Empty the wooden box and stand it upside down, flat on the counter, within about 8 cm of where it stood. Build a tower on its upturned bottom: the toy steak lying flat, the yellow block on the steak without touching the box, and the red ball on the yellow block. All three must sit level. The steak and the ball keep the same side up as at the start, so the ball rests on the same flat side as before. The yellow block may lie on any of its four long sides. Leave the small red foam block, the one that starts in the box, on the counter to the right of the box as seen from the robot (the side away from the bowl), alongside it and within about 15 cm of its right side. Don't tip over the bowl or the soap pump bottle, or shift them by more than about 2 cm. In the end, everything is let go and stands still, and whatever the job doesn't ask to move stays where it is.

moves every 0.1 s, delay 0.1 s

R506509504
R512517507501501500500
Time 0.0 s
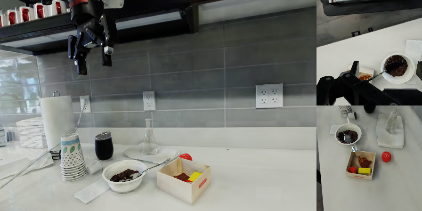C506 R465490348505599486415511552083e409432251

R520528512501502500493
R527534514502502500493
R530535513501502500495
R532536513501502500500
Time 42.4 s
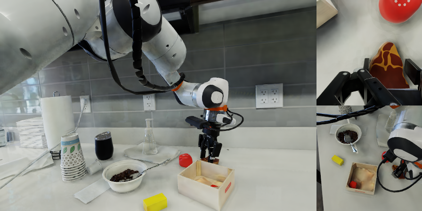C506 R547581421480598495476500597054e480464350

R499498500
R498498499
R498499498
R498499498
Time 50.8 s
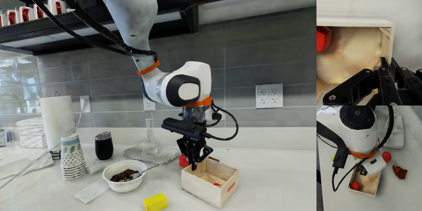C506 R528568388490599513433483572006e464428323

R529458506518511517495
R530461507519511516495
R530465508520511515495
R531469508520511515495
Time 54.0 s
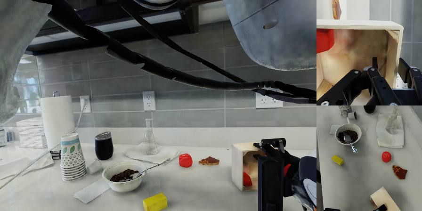C506 R574551377497499600500400499030e505457297

R495494501499497500500
R494495500
R495496498
R497496497
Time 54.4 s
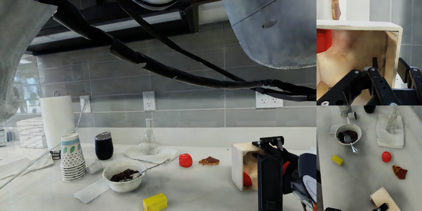C506 R574551379494500600499400500030e504457298

R497497497
R497498498
R498496494497500501516
R498493489494500500516
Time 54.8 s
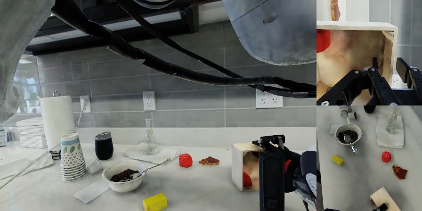C506 R574550378494500600500400500033e503455298

R500490487491500500529
R502489487489501499521
R503491491486502499521
R502495496483502499513
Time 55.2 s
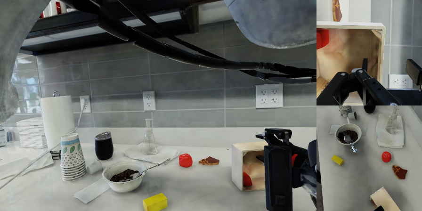C506 R574546373493508599500400508065e500451298

R500497501478502498505
R499498504474501498500
R499499506471501498512
R500499506471502498512
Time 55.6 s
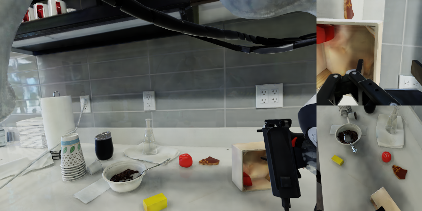C506 R575545374492530595498405530074e493443301

R500501505471502497510
R499504504471502497500
R499506503471502497500
R500507503471502497500
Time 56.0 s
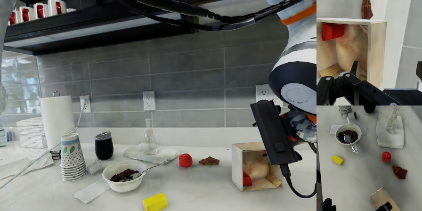C506 R575544376493556582497417556083e485436307

R501508503472502497500
R501509503472502497500
R502510503472502497500
R503510503472502497500
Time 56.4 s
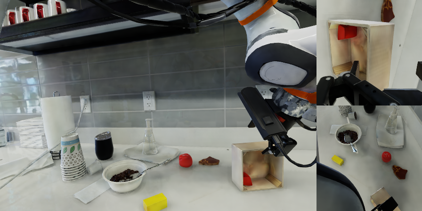C506 R573546377494578562496437578083e479433312

R505510504473501496500
R507510505473501496500
R509512505473501496500
R510514505473501495500
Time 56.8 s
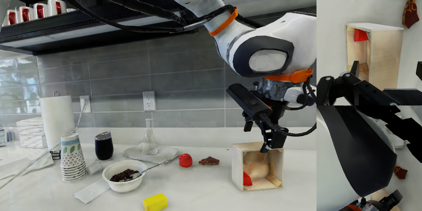C506 R572547377495593537495463593083e475432317

R512517506475501495500
R512519507477500496500
R512519507481500497500
R511519506484500499500
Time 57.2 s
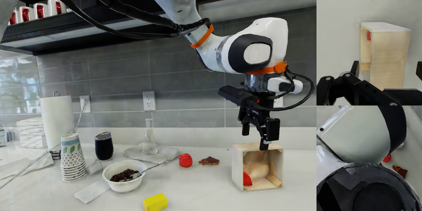C506 R572549377499599514494486599083e474434323

R510519504485500499500
R509516504488499500500
R508513505492499500500
R507510506496499500500
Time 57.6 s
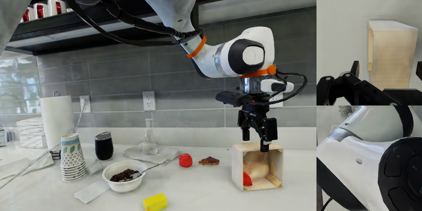C506 R573552377500600502495498600083e475437328

R506508506
R505508505
R504507506
R504507506
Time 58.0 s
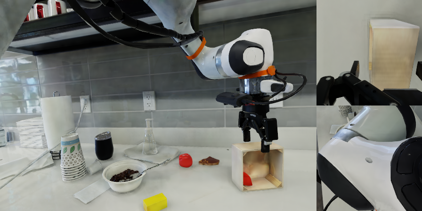C506 R574553377500600501495499600083e475438329

R503506505
R501504503
R500501502
hold
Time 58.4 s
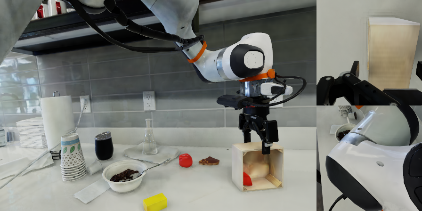C506 R575555378500600500494501600083e476440330

R498498500
R498498500
R498499499
R498499499
R498499499
R498499499
R498499499
R499499499
R499499498500500500460
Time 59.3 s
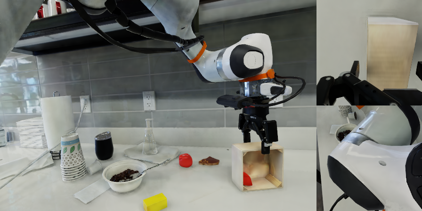C506 R575555379500600500494500600083e476440331

R499498498500500500460
R498499499500500500460
R498499499500500500460
R498500499500500501460
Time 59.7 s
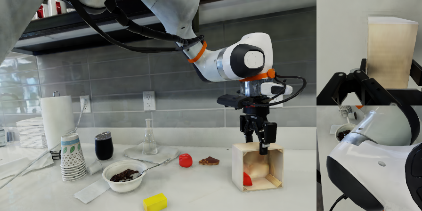C506 R575554378500600500494500600061e476440330

R498500499500500500460
R499500500500500500460
R499500500500500500460
hold
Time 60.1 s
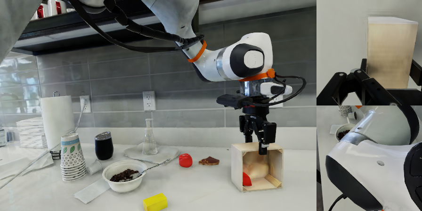C506 R575554378500600500494500600061e476439330

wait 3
R500495494505500500490
R499491488510500501490
R501490482518500501490
R503490480524499501490
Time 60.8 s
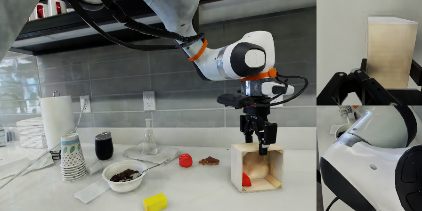C506 R574553375498600508495492600061e476437325

R505492477528499500490
R505495476530500499490
R505498476530500499490
R505501476529500498490
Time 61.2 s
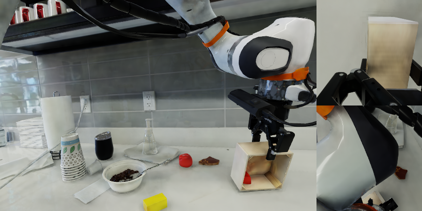C506 R574552368494595532496468595061e478434317

R506503477529500498490
R506504478529501498490
R506505478529500498490
R507506478529500499490
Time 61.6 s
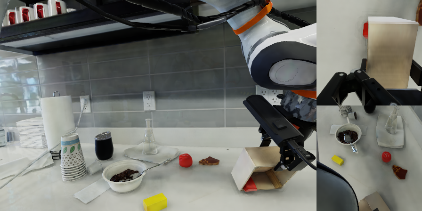C506 R574553360494582557497443582061e481433308

R509507479530501499490
R511510481530501499490
R511508482530502499490
R510505483529502498490
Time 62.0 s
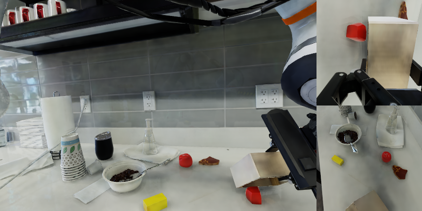C506 R572554353492562578498422562061e486436301

R501500490529502498490
R493495496529502498490
R483496507523503498490
R475499514516503497490
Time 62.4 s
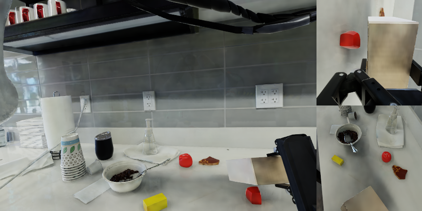C506 R567553350491539592500408539061e491439295

R476500516510503497490
R473499519506503497490
R471496519503504497490
R474495516502505497490
